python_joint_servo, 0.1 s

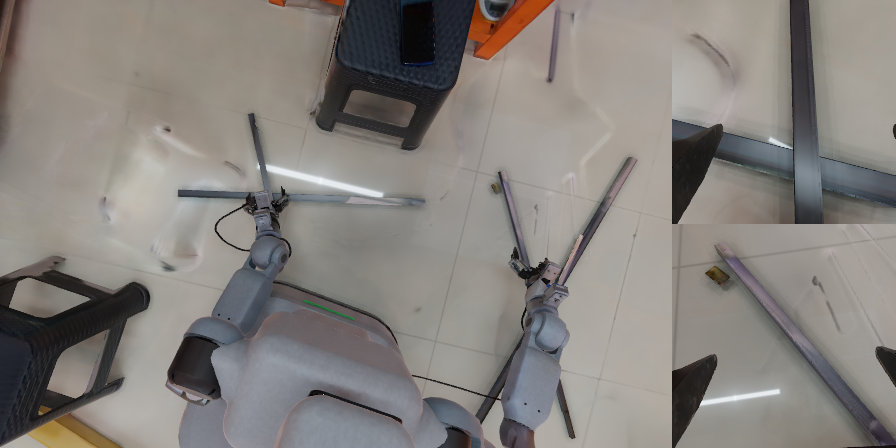R joints -90 42 40 86 42 -24 -12, 407 -528 160, 66 0 -75, 1 -100 0, 101. L joints 94 -83 -25 -100 -33 17 -37, 308 314 72, 55 35 -76, 53 -85 0, 101. Camera 293 111 1443, -1 -4 -100, 35 -94 3
right.servo_j([-1.569, 0.736, 0.704, 1.500, 0.738, -0.421, -0.207])
right.gripper.move(0.101)
left.servo_j([1.638, -1.444, -0.436, -1.737, -0.583, 0.299, -0.654])
left.gripper.move(0.101)

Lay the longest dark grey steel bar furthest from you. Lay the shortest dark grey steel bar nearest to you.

right.servo_j([-1.609, 0.682, 0.736, 1.375, 0.778, -0.395, -0.276])
left.servo_j([1.623, -1.418, -0.401, -1.708, -0.625, 0.258, -0.689])
